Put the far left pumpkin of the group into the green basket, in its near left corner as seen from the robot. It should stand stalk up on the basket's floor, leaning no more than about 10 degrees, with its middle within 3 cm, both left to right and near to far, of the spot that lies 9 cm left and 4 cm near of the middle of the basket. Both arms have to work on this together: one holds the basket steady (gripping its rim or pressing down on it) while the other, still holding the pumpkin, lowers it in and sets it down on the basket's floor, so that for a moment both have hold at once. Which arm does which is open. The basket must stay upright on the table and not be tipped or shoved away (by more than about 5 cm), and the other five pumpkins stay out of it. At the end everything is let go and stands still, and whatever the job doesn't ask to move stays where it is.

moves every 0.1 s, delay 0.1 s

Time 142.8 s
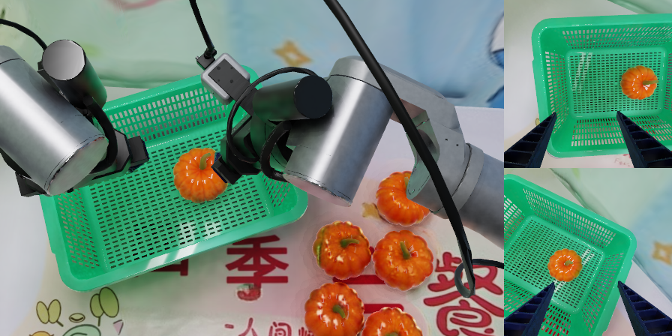C566 R499677342462581544569493572082e578621279 L453678326493597524595499530088e417621263

R552502502494513500483 L547506523498502504510
R551501503495512500488 L545509522498502504500e543488529
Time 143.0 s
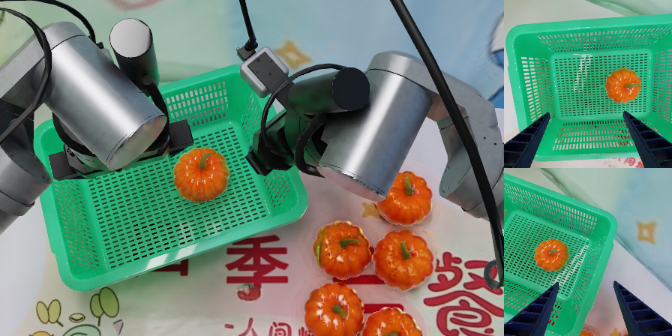C566 R510677343467583544576496565071e585621278 L463679331491597523596502529101e427621270

R544501503496511500486e520505490 L537511518499502503500e537487523
R537501502496509500491e515505491 L529511515499501503500
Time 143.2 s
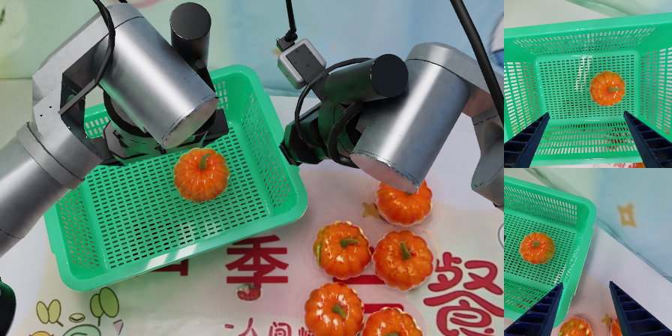C566 R520677344471585544581498558061e590621276 L472681336489597522596504527102e436619276

R526501501497507501492 L522511511
R522500502498506500500 L518508508
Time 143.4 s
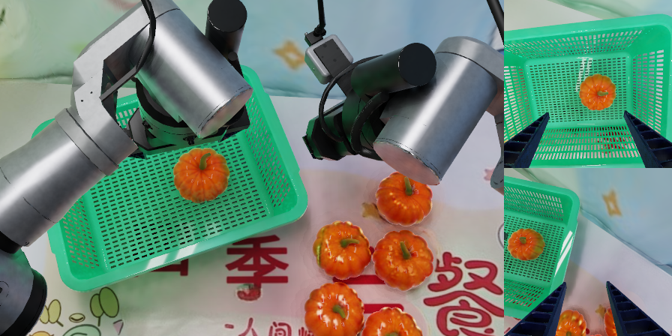C566 R527678344473586543585499553054e593622275 L477683339488597522596506527102e442617279

R511500500 L507505504
R503500501 L503502501
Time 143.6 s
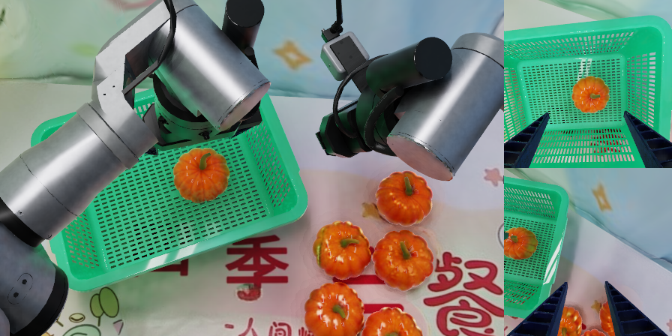C566 R531678345475587543586500550051e594622274 L480685341487597521596507527102e446617280

R500500499
hold
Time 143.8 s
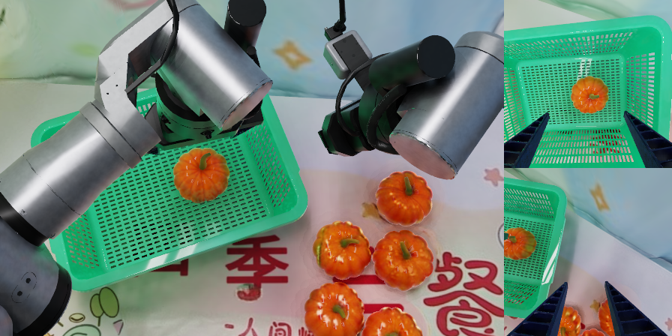C566 R531678345475587543587500550051e594622274 L480685341487597521596507527102e446617280

hold
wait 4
L500510499
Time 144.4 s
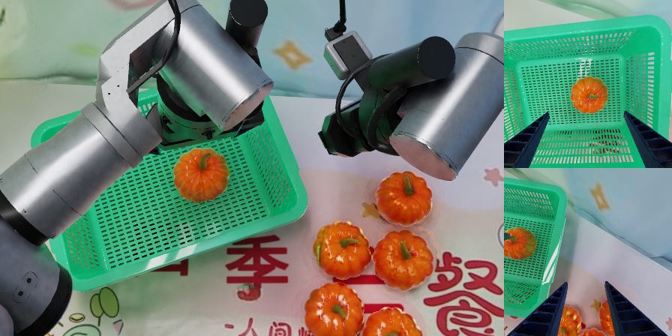C566 R531678345475587543587500550051e594622274 L481685341487597521596507527102e447617280

L499519498500501500500
L498531495
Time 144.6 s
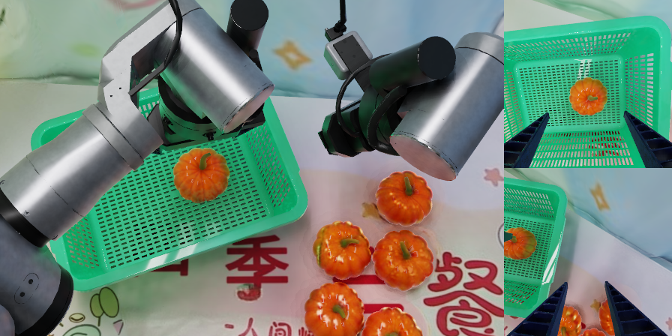C566 R531678345475587543587500550051e594622274 L481687341488597522596506526102e447618280

L498536496499501500500
L498539495
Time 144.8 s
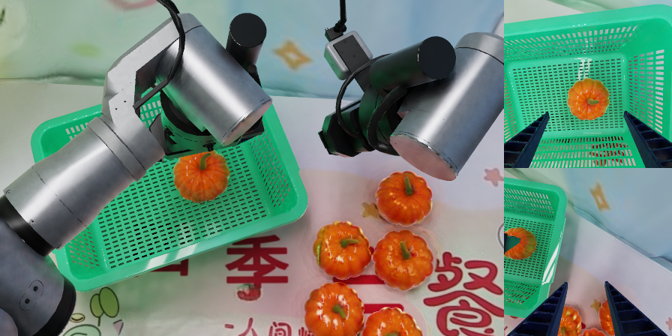C566 R531678345475587543587500550051e594622274 L481693341488597522597506525102e447621279

L497538496
L498533497
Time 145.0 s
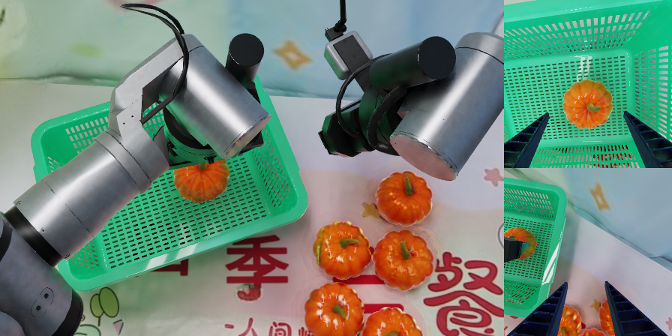C566 R531678345475587543587500550051e595622274 L481701340488597522597506525102e449623278

L498528498
L498519498
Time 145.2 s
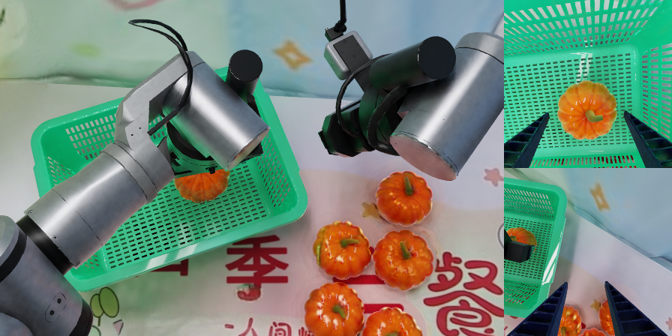C566 R531678345475587543587500550051e595622274 L481708340488597522597506525102e450626277

L498512497
L499506499499500500460
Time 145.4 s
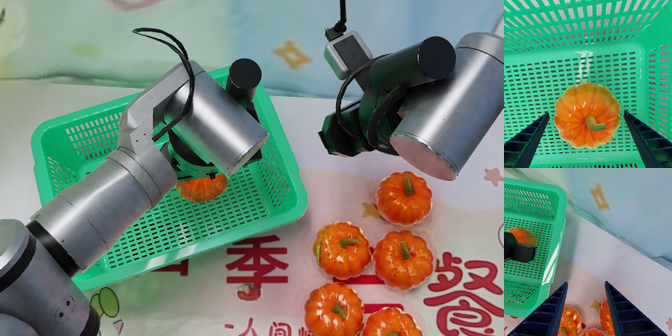C566 R531678345475587543587500550051e595622274 L480711340488597522597506525102e452627276

L499503499499500500460
L500501499500500500460
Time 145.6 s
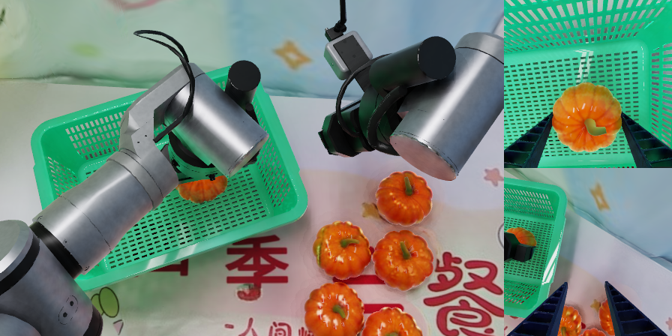C566 R531678345475587543587500550051e595622274 L480712340488597521597507525086e452627276

L500500499500500500460
L500500499500500500460
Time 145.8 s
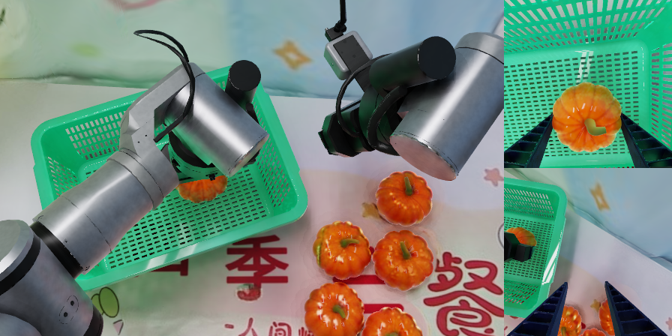C566 R531678345475587543587500550051e595622274 L480712340488597521597507524084e452627276

L499501500500500500460
hold
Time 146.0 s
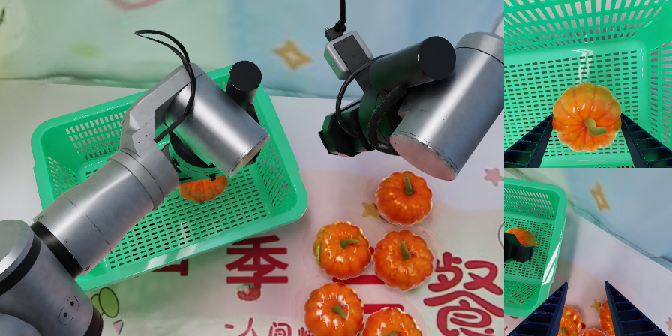C566 R531678345475587543587500550051e595622274 L480712340488597521597507524084e452627276

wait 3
L499492499
L498484499
R490502499502502502500 L493477495500492499490
